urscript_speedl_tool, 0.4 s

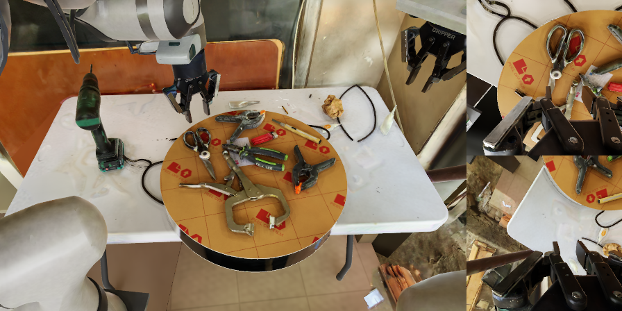R 368 351 504, 0 100 -1, -61 1 79, 31. L -92 482 565, 6 99 -10, 82 1 58, 48. Camera 694, -1 75 66, 100 1 0

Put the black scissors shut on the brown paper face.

speedl(in_tool([0.000, 0.000, 0.000, 0.00, 0.00, 0.00]), a=5) # right
rq_move(167) # right
speedl(in_tool([0.006, -0.011, -0.119, -0.02, 0.12, -0.37]), a=5) # left
rq_move(116) # left
